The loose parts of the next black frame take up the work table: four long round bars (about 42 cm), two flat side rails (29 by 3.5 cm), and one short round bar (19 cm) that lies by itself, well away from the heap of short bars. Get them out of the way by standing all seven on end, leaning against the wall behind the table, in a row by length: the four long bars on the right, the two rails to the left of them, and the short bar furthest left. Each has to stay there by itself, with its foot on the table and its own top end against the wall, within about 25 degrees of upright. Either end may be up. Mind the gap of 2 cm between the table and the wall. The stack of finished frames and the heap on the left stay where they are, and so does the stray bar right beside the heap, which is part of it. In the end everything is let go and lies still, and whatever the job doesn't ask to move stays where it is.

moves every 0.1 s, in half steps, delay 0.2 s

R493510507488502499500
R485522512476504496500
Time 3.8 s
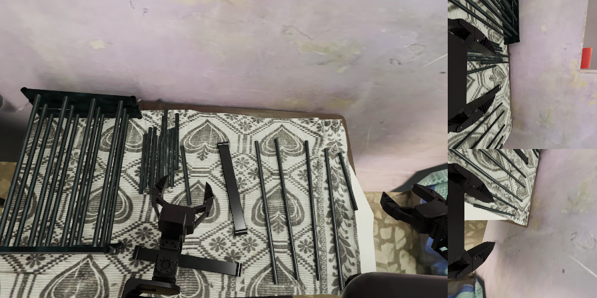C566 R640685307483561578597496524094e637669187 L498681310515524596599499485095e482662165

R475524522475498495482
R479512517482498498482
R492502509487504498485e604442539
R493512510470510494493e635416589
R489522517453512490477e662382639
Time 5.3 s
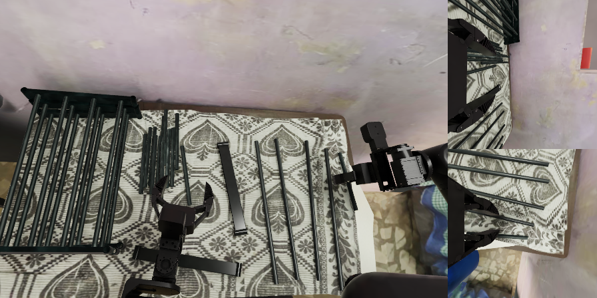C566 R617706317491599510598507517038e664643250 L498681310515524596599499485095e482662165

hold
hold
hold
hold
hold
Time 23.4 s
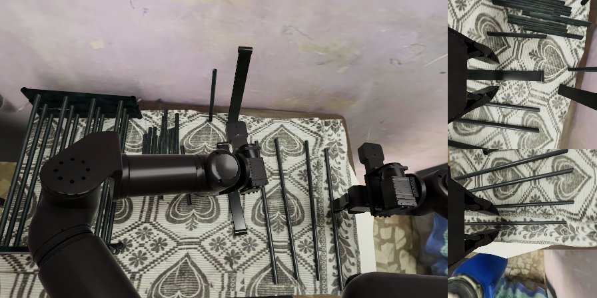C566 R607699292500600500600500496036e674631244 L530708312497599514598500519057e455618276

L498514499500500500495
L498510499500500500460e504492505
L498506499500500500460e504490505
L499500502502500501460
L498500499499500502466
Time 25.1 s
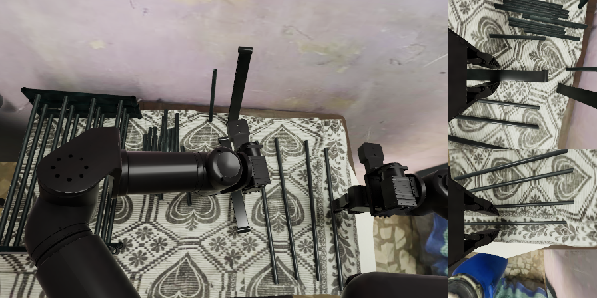C566 R607699292500600500600500496036e674631244 L531704312497599515598500519034e455614277

L530440563553508504490
L534434571554508505490e536466525
L537432578554508505490e548460530
L533430590558508508490
L530436591555508508490
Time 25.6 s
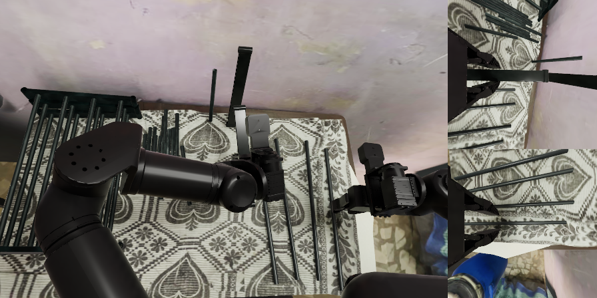C566 R607699292500600500600500496036e674631244 L537689329495583555599497513035e461611280

L530444595555506508490
L527450600556506506490
L524470596554506505490
L522486592554506505490e565542515
L522516582546504507490e566566506
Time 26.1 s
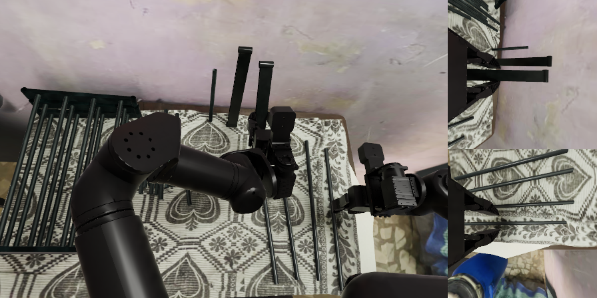C566 R607699292500600500600500496036e674631244 L546672354497544590600497504035e474610286

L519538576537502506490
L507544551518500502490
L500536529
L498518518
L499512512e494526491
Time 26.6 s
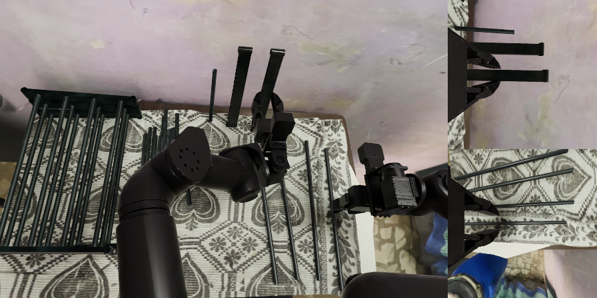C566 R607699292500600500600500496036e674631244 L551676372499514599600500501035e487624287

L502506508e490524490
L497506505
hold
hold
hold
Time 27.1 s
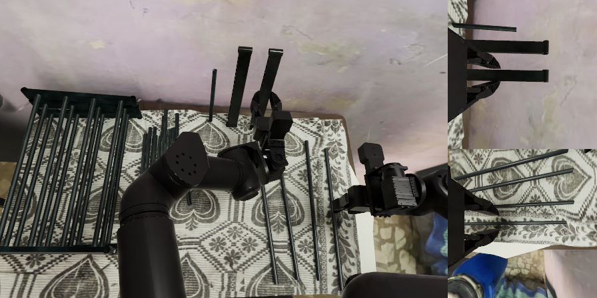C566 R607699292500600500600500496036e674631244 L551679374499514599600500501035e487628285

hold
L499500502500500500515
L499502502500500500515
L499502502500500500513
L501502498500500500506
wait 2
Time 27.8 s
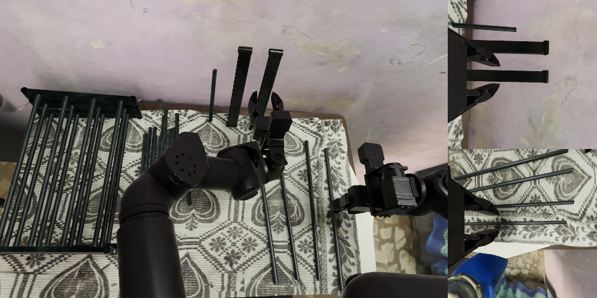C566 R607699292500600500600500496036e674631244 L551679374499514599600500501047e487628285

hold
L501498484
L502496468
L478492447496504502500
Re506476509 L454486435492504502500
Re507470512 L423484438487506501500e394464482
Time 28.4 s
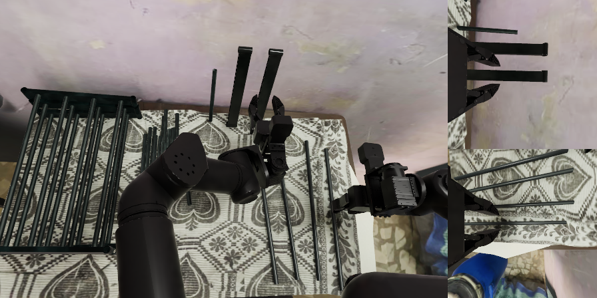C566 R607699292500600500600500496036e674631245 L550678369499514599600500501048e483627285

L412486441486508500500e378462466
L388488448484506502500
L388486451484510502500
L374488458484508502500
Re505472511 L370490460484506502500
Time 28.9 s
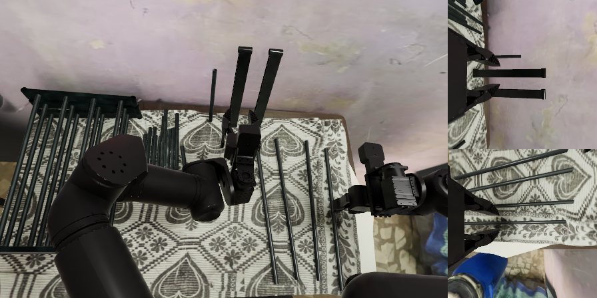C566 R608699292500600500600500496036e674628246 L529676355505526596600501494048e458617277

Re505470511 L369492465484504502500
R506500502 L370490467484506502500
R501516498 L379490471486506503500
R500530500 L386488476487504501500
R500538500 L407488481488504499500
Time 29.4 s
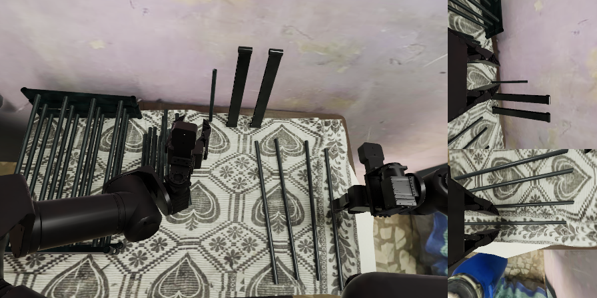C566 R608699292500600500600500496036e675625247 L497675345512540591599501486048e430606250

R499540497 L421486488491502499500
R499526497e499490509 L459488496
R499510497e500486510 L485488504
L501494503
hold
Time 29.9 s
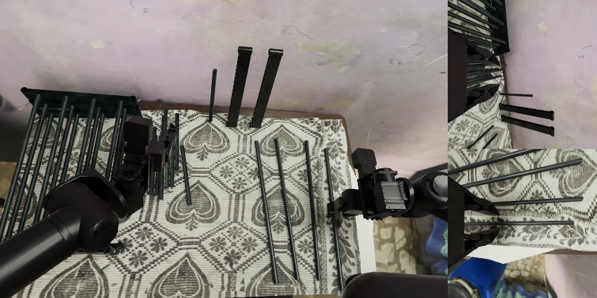C566 R607706292500600500600500496036e674627247 L479674341515548587599500483048e421610225

hold
R502522504500500500496
R504542505
R502534501
R499518497498500499493
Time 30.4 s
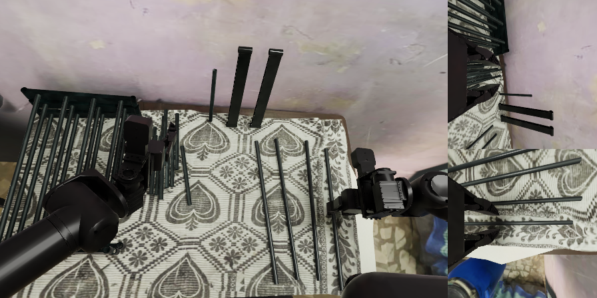C566 R608709293500600501600500496035e674626248 L479673341515547587599500483048e421610225

R498512499500500500494
R498510499500500500468
R500506500500500500470
R500502500500500500480
R500502500500500500489
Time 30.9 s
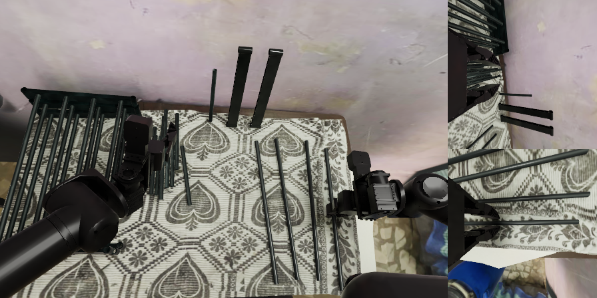C566 R608713293500600500600500496016e673628248 L479673341515547587599500483048e421610225

R500502500500500500489
R500502500500500500489
R500466500
R500432500
R498446506
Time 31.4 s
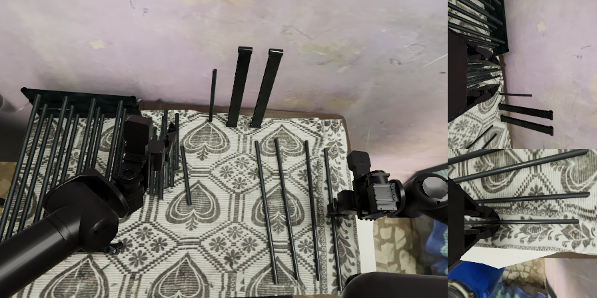C566 R608712293500600500600500496011e673627248 L479673341515547587599500483048e421610225

R498480506
hold
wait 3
R504470529514498500490
R505444557529498500490
R505418585546500500490
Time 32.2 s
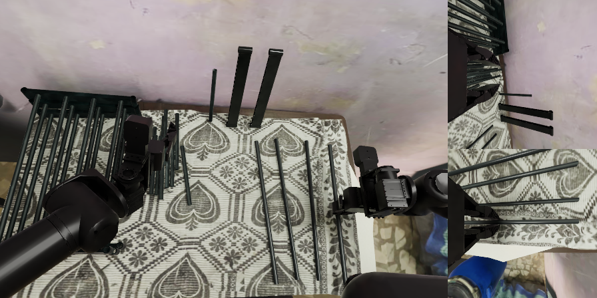C566 R608704294500600502600500497011e675624247 L479673341515547587599500483048e421610225

R505406595555498501490
R505400600558498500490
R505402603559498499490
R504408604558498500490
R506412605556498499490
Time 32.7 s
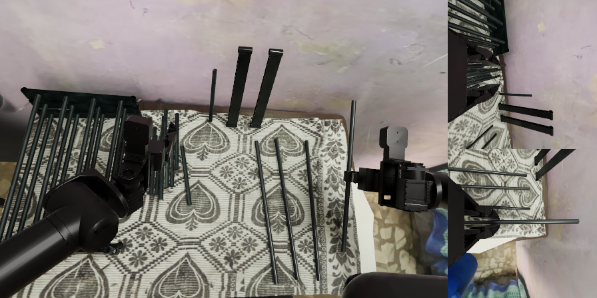C566 R610683317501590544600500497011e678618244 L479673341515547587599500483048e421610225

R507420611556498499490
R506430615556498499490
R508452617556498499490
R506470613553498500490
R508502599542500499490e471564521
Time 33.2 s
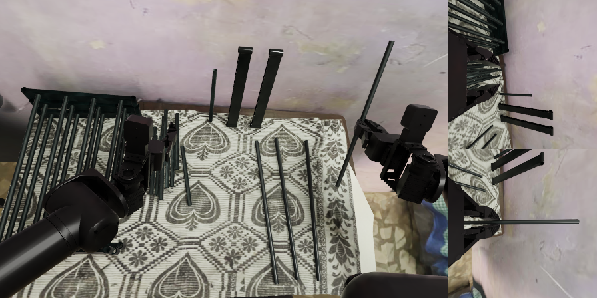C566 R612661347500553585600500500011e678619243 L479673341515547587599500483048e421610225

R508518592533500501490e463570526
R506528562516502501490
R506530533
R500518517
R499514512
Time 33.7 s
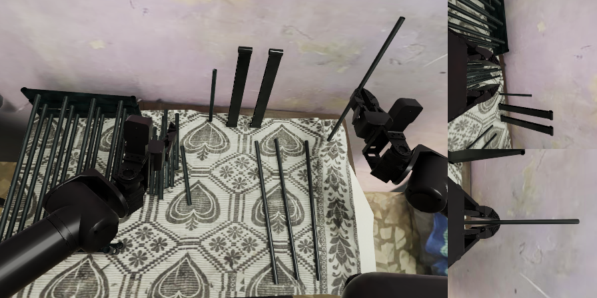C566 R613661368500526597600499500011e672630248 L479673341515547587599500483048e421610225

R499510509
R498508506
R499504502
R498504499
R498504499
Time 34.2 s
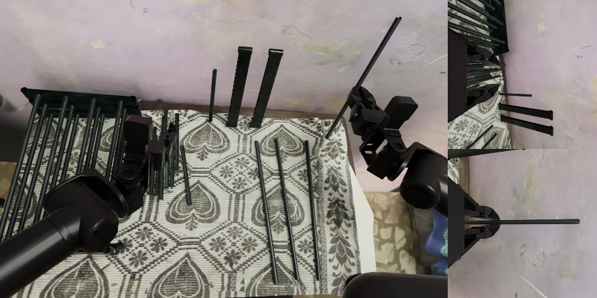C566 R613663371500526597600499500011e670632250 L479673341515547587599500483048e421610225

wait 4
R499502502500500500517
R499502502500500500517
R500502500500500500515
R500502500500500500506
hold
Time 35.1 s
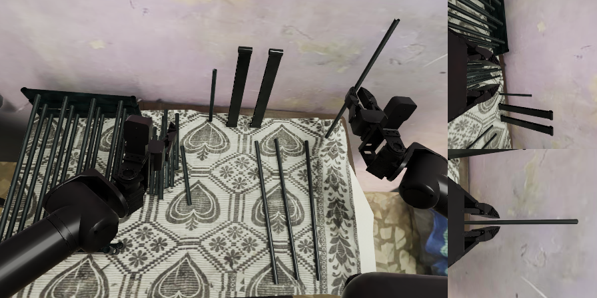C566 R613663371500526597600499500023e670632250 L479673341515547587599500483048e421610225

hold
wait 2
R501496484
R500492468
R492508444486500500500
R484528427470500501500
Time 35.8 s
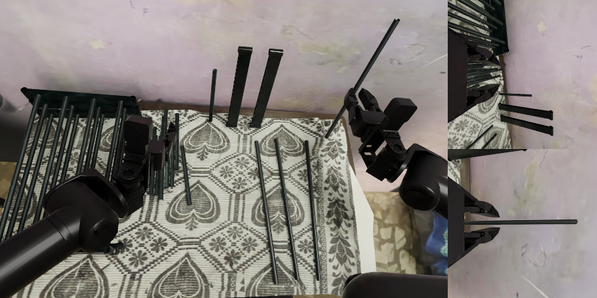C566 R613663369500526597600499500027e671632249 L479673341515547587599500483048e421610225

R475538413458500501500
R470544405451500501500
R465550399447498500506
R466556397447500500506
R463558398446500502508e485522512
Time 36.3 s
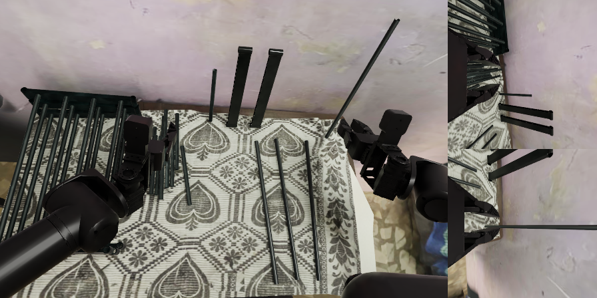C566 R608675347501559581600500499028e674628246 L479673341515547587599500483048e421610225

R458564394446500502505e479530517
R463566398446502502500
R464570396444502501500
R467564405444500501500
R470562412444500501500
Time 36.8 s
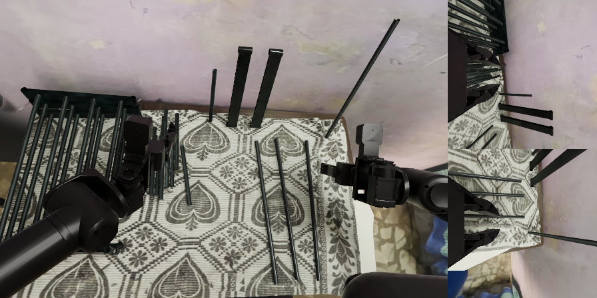C566 R599693318501591541600501497036e670632251 L479673341515547587599500483048e421610225

R478550429454502500500
R482542442464502500500e480498525
R491524470481500499500e493488517
R501506496
hold
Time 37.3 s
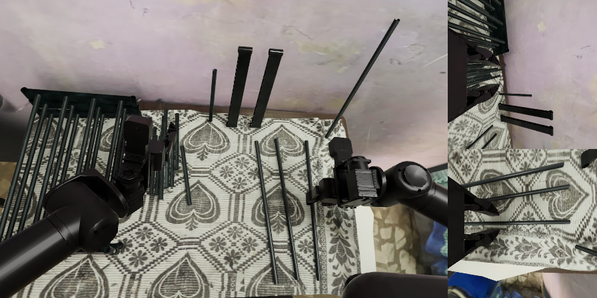C566 R592706299500600501600500497036e664636257 L479673341515547587599500483048e421610225

hold
hold
R499520502
R499542502
R501534498
R502518497498500499492e500484510
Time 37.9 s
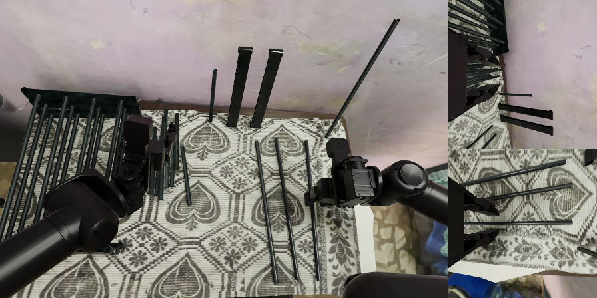C566 R592709299500600501600500497036e663635258 L479673341515547587599500483048e421610225

R500512500500498500492e503478514
R506506502501500498465
R506502502501500498469
R504500501500500500480
R503500499500500500489
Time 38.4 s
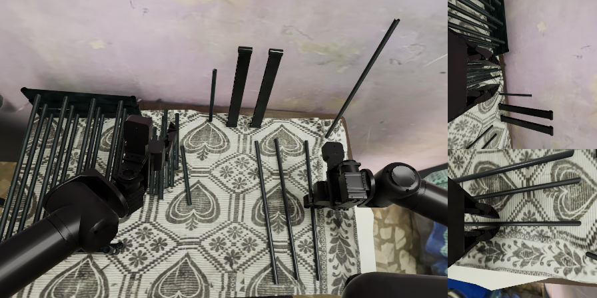C566 R591713299500600500600500497016e663634259 L479673341515547587599500483048e421610225

R503500502500502500489
R503500502500502500489
R502464501
R502430501
R498446506
R498480506e504484505
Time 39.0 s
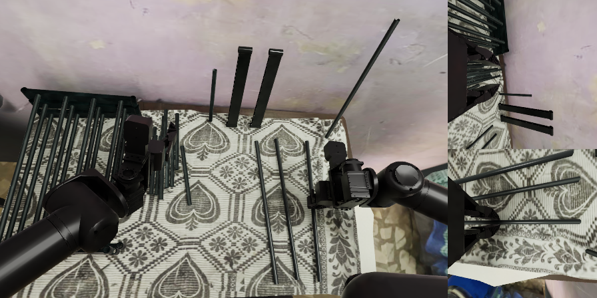C566 R592709298500600499600500497011e663633259 L479673341515547587599500483048e421610225

R500498500e501490506
hold
hold
hold
hold
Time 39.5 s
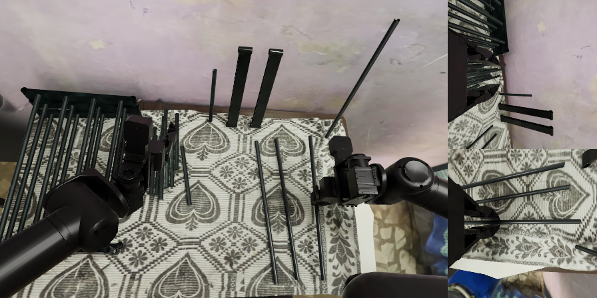C566 R592704299500600500600500497011e665629259 L479673341515547587599500483048e421610225

R502474523514498500490
R503450546529498500490
R505422571546500500490
R507410579556498499490
R506402588558498500490e522460489
R507400594556498499490e517464492
R511404602557498498490
